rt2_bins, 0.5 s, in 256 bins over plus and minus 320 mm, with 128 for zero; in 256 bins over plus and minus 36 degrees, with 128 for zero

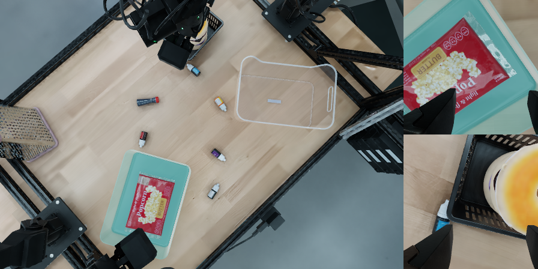R 106 -150 148, 19 -7 -98, 37 -92 14, 42. L -171 294 173, -7 -5 -100, 11 99 -6, 41. Camera -127 25 699, 6 -6 -100, -68 -73 1

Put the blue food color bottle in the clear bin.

0 125 130 129 131 122 121 122 128 128 128 128 128 128 122
